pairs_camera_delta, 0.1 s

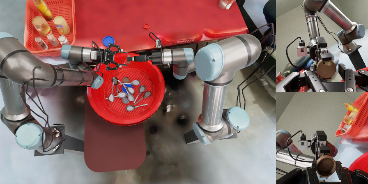R -44 -171 986, -99 5 10, 9 -17 98, 45. L -63 -173 983, 99 10 8, -11 98 18, 58. Camera 1116, -1 -34 -94

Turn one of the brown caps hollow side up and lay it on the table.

R: position x=+24 y=-4 z=+2 rotation rx=-0.3 ry=+1.2 rz=-0.4 grip=-40 | L: position x=-25 y=+0 z=+5 rotation rx=-0.5 ry=-2.8 rz=-1.6 grip=-1
